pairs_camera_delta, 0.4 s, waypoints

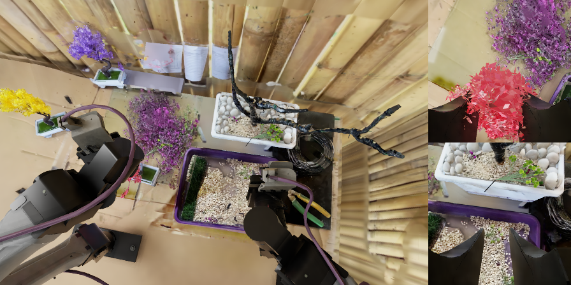R 113 76 574, 0 -77 63, 100 -1 -1, 29. L -238 35 582, -24 -46 86, 93 -35 8, 35. Camera 763, -1 -28 -96

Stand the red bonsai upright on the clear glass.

R: position x=+0 y=+1 z=+0 rotation rx=+0.2 ry=+0.1 rz=+0.4 grip=+1 | L: position x=-12 y=+6 z=+13 rotation rx=+2.6 ry=-3.6 rz=-1.4 grip=-35
